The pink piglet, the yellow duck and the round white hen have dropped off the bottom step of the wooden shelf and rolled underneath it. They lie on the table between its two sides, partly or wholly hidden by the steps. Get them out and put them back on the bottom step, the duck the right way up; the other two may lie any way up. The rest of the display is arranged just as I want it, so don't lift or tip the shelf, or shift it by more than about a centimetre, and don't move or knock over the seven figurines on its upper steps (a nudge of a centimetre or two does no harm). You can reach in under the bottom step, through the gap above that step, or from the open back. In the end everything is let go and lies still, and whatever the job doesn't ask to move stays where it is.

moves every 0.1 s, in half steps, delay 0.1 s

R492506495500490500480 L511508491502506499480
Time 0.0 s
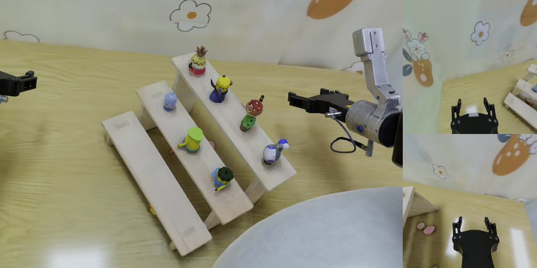C554 R584642381475560576595501531070e630629263 L448634362508557582599502489069e461624238

R483512492503480501481 L525514483502510499480
R481522488502470499488 L537526468502514499487
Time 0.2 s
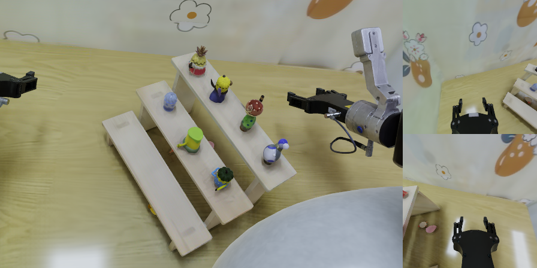C554 R582642381471559575594501535058e632628263 L449635361510556582599502486057e461624236

R475530482502462499500 L548530464503520498500
R478530483503462498500e580450516 L551538457502522496500
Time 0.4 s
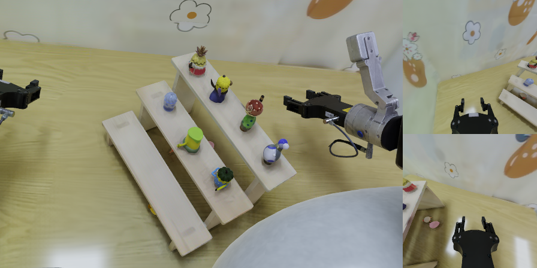C554 R579644380461558571588502547052e639625264 L454637358516555582598502480050e462623232

R480532482502464499500 L551536457503522498500
R491522489501478497500 L533526470502512499500
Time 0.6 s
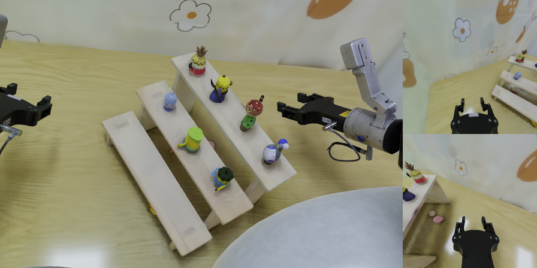C554 R576647378451557566581501559052e646620266 L459640354523553582596501472050e463622227

R489520493501478497500 L535526469501514497500
R474520488503466501500 L548528464503520498500
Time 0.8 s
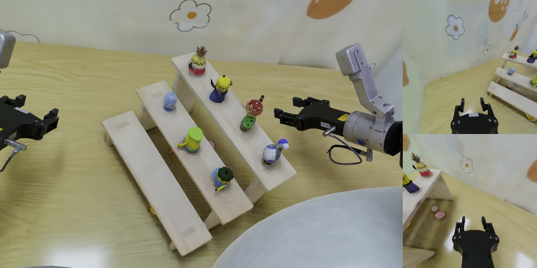C554 R574649376446557562576501565052e650617268 L462643352527552581595501468050e464621223

R489516493502476499500 L533528470501514497500
R490516495502478499500 L533530470501514497500
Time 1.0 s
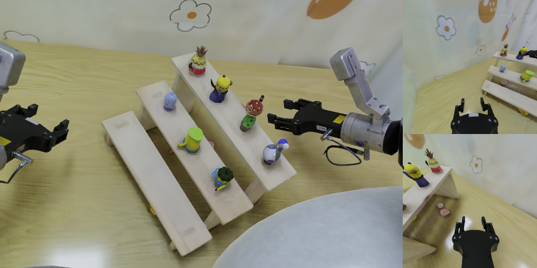C554 R572651375439556556568501574052e653615270 L467645348533551580592501461050e464620220

R477518489504468502500 L546530465503520498500
R487516494503478501500 L535528469499514498500
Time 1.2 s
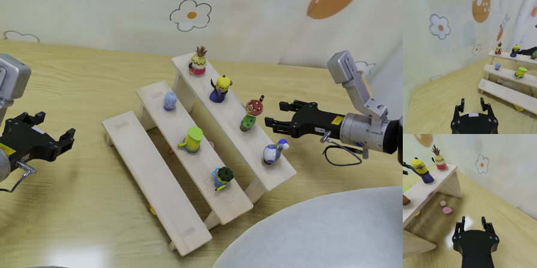C554 R569653374433555550560501580052e654613272 L471647346538549578590501456050e464619218

R487516494500478500500 L533528470499514498500
R476518487501468502500 L546532465503520498500
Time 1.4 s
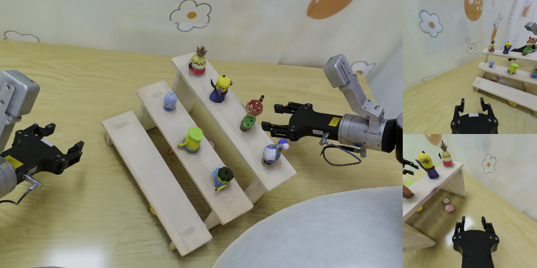C554 R568654372429555544553501585052e655612275 L474649343542548577587501451050e465618216

R487514498503478501500 L533528470501514497500
R486514497503478501500 L533528470501516497500
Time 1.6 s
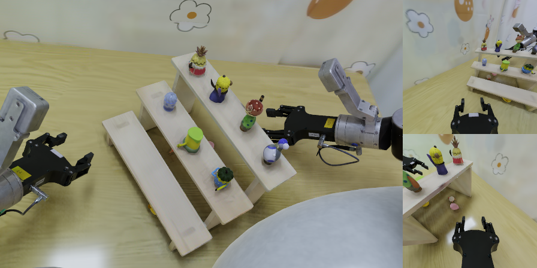C554 R565656371424554536544501590052e655612278 L479652340548547574584501446050e465617214

R477518489502468503500 L546530465502522496500
R483512496501478502500 L533528470499514498500
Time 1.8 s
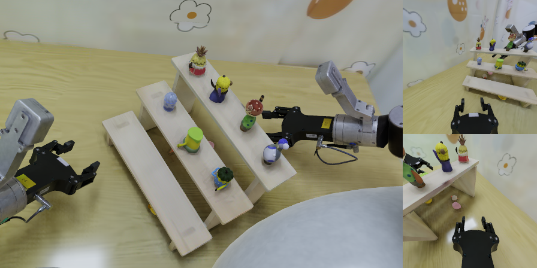C554 R563658369420553529534500594052e654612281 L482654337553545572580501440050e465616213

R483512499501478502500 L533526470501514497500
R475518490502468503500 L545530463502520496500
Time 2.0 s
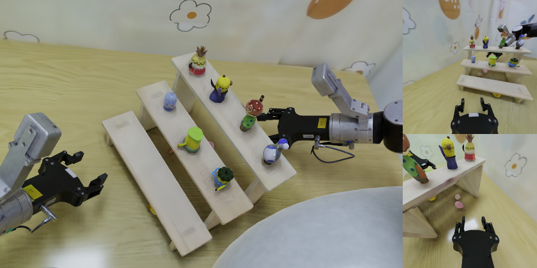C554 R562660369418553522526500597052e652612285 L486657334557545569577501436050e465616212

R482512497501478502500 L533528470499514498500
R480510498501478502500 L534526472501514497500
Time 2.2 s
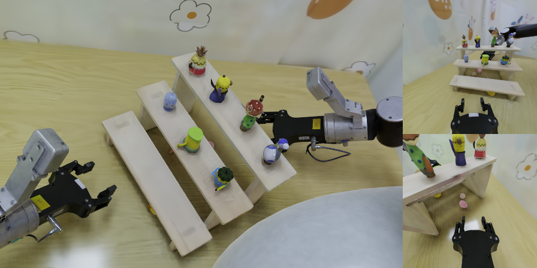C554 R559662367415552513516500599052e650613289 L490659331562543566573500431050e465615211

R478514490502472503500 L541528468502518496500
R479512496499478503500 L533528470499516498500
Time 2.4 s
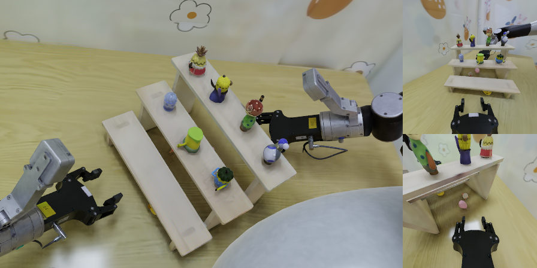C554 R558663366414551505506500600052e648613292 L494661328566542563569500427050e464615211

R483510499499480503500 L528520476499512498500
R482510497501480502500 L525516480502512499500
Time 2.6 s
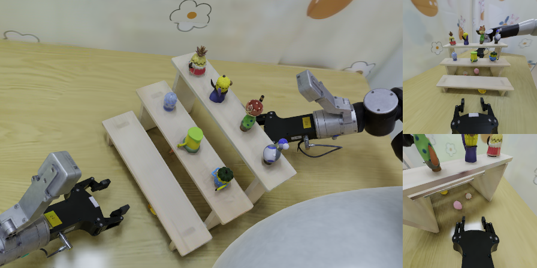C554 R556665365414550498498501600052e645614296 L497664325569541559565500424050e464615211

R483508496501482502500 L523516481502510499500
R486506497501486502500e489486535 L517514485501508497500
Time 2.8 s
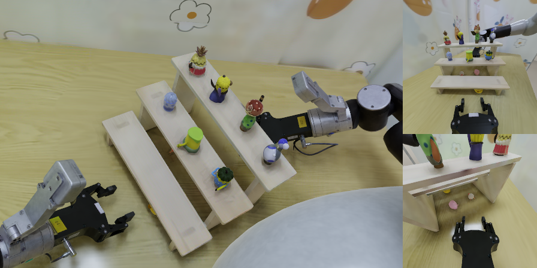C554 R554666364414550492491501600052e642614299 L500665323572541557562500421050e464615211

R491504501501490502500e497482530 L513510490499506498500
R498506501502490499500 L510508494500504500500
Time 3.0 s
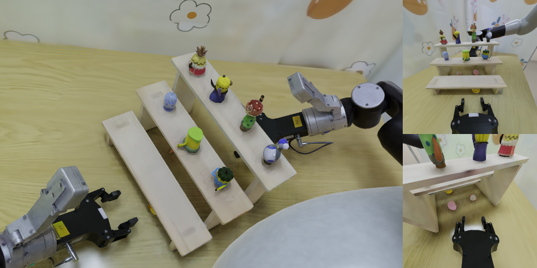C554 R552666363413549488486500599052e641613302 L501666322574540555560500420050e464615212

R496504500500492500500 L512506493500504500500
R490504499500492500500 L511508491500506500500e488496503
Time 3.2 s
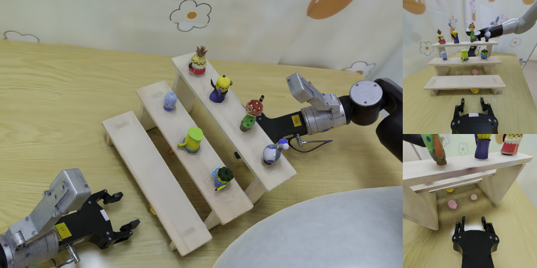C554 R552667363414549485483500598052e640612304 L502667321574540554559500419050e464615212

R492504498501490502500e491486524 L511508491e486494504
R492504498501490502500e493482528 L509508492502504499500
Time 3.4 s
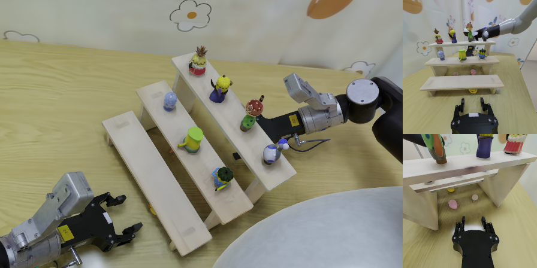C554 R551668363414548482479500598052e639612306 L504668320575540552557500418050e463615212

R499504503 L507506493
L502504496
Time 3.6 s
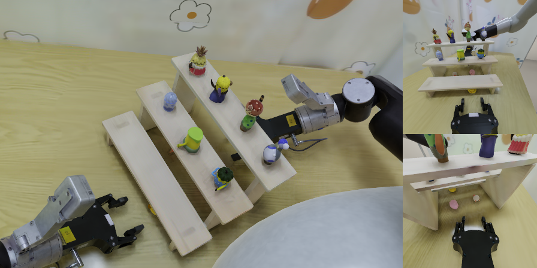C554 R551668363415548480477500597052e638610308 L504668320576539552556501417050e462615212

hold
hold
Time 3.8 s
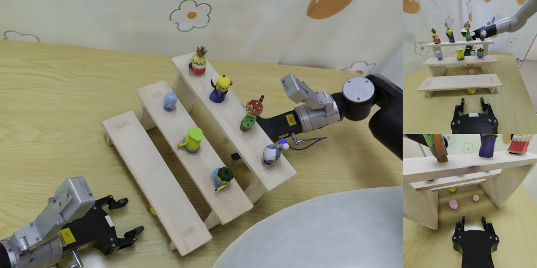C554 R551668363415549479476500597052e638610308 L505668319576539552556500417050e462615212

hold
L514506508
L527514517
L537514526
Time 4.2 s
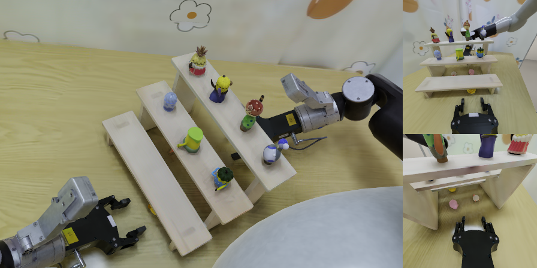C554 R551668363415548479476500597052e638610308 L506669320576539551556500417050e463615213

L542514530
L539508530
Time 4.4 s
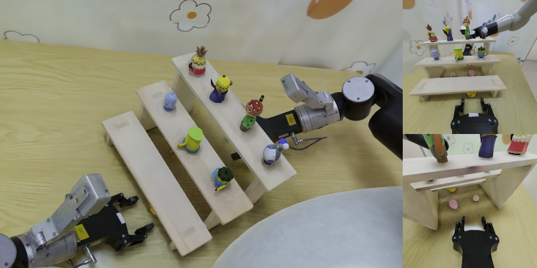C554 R551668363415548479476500597052e638610308 L510671323576539551556500417050e464617215

L536504527
L530502522
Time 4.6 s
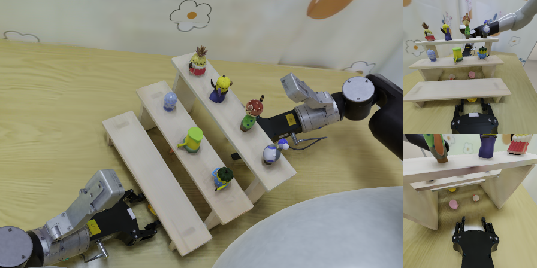C554 R551668363415548479476500597052e638610308 L514672325576539551556500417050e466619217

L524500516
L511500510
